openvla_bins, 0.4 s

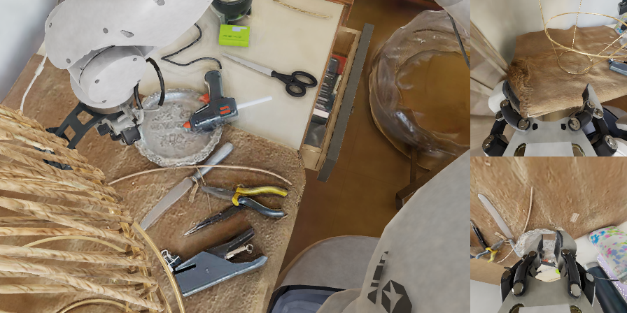R -182 -37 763, -11 35 93, -62 -76 21, 21. L -117 465 478, -80 -40 45, 55 -78 29, 126. Camera 766, -1 -38 -93

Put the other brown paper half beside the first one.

95 130 137 128 136 158 32 128 128 128 128 128 128 255
